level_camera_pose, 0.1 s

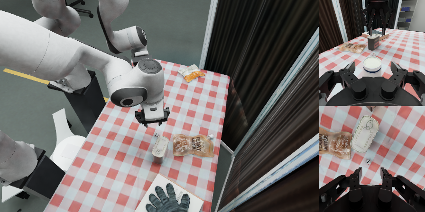R -29 762 457, 0 100 0, -99 0 -14, 45. L -54 788 641, 22 34 -91, -97 0 -23, 85. Camera 890, 0 81 58, 100 0 0
R493690364500600500401500486045 L487697410522534409403500477085

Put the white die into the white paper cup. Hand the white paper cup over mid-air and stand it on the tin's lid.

R495700366500600500402500481045 L486697410522535409403500477085
